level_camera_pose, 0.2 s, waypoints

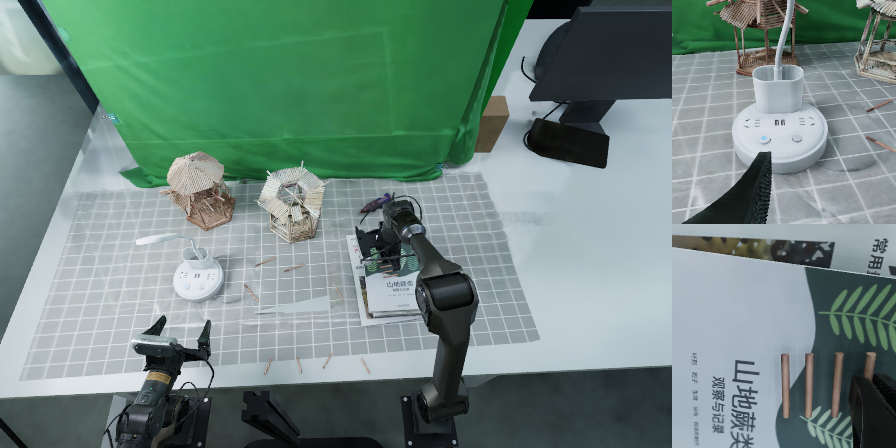R 160 959 495, -1 100 -1, -20 1 98, 3. L -332 885 281, 8 28 96, 100 1 -9, 100. Camera 1025, 2 84 54, 100 -2 0
R540740374499600499480501598003 L417721320508528596600501491100

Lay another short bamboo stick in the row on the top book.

R541742375500600501479499598000
